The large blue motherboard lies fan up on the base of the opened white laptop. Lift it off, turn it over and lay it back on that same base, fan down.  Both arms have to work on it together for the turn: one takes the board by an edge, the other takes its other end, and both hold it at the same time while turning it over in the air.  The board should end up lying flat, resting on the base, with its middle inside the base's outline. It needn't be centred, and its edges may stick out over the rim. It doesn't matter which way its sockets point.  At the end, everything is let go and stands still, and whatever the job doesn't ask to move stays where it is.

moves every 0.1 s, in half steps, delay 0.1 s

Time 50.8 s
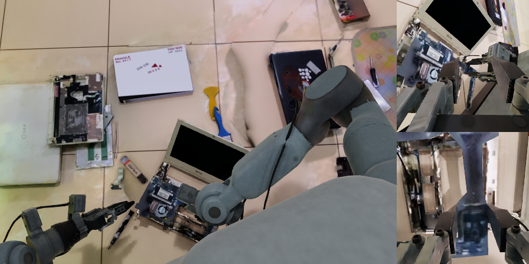C575 R504780264493600503537500593033e576671314 L455738266575551543559420492036e403644160

R494450515501480503490e480446540 L497500507497504492500e488508525
R498452516500466500490e468428550 L504500506497506490500e487508529
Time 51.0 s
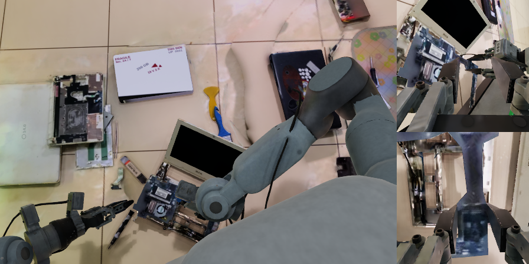C575 R504775265492600502532500595033e575666318 L455738266577549541556418492036e402645162

R497448525502460501490 L502500507496508488500
R497450525502462501490 L500500506496508488500
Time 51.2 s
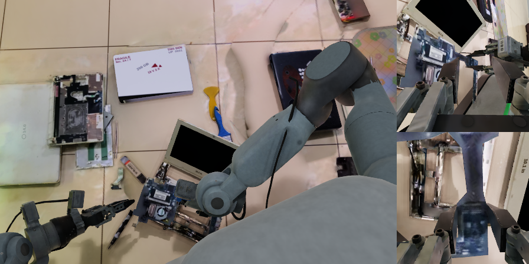C575 R503770268492600502518500598033e573659322 L455737266581546538552415492036e402647165

R499456523500462500490e469414542 L501498509498506489500e494518528
R498458527500460500490e463402541 L503498510496506488500e488510532
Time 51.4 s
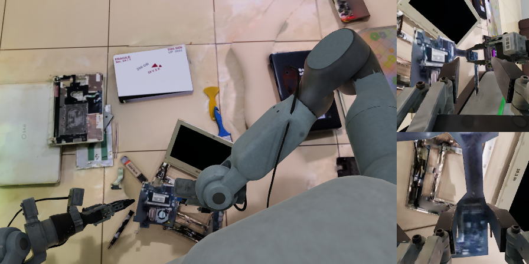C575 R504766269492600499505501600033e570651326 L456737267583542535548413491036e401649167

R499458536502460501490 L505498508495506490500
R502460533502462501490 L505500510495506490500
